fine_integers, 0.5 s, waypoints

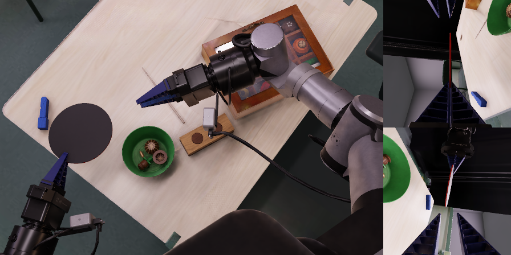R 455 -99 164, 17 97 -19, 3 19 98, 30. L 446 95 146, 63 -77 -10, -17 -2 -98, 3. Camera 136 -16 1105, 23 -14 -96, -54 -84 0
45519,-9896,16399,2082,23338,19179,2976,44630,9502,14595,-8463,19144,-18301,291

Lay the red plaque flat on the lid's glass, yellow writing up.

45770,-6075,16258,3913,22403,20895,2976,44974,9113,15460,-8530,18915,-18580,0
